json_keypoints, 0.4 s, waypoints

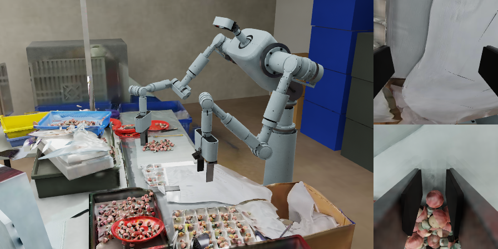R 557 -269 20, 1 1 -100, -60 -80 -1, 24. L 456 407 134, 1 -1 -100, 1 -100 1, 88. Camera 999 1680 857, -32 -88 -34, -94 34 0
{"right": {"points": [555.4, -270.2, 140.3, 569.6, -252.0, 20.6, 543.5, -286.8, 20.1]}, "left": {"points": [454.5, 408.7, 254.0, 456.3, 353.5, 134.6, 455.3, 461.3, 133.5]}}

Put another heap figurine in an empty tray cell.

{"right": {"points": [550.6, -265.8, 138.3, 564.6, -248.1, 18.5, 538.7, -282.9, 18.1]}, "left": {"points": [454.8, 409.1, 254.5, 456.8, 354.0, 135.1, 455.6, 461.6, 133.9]}}
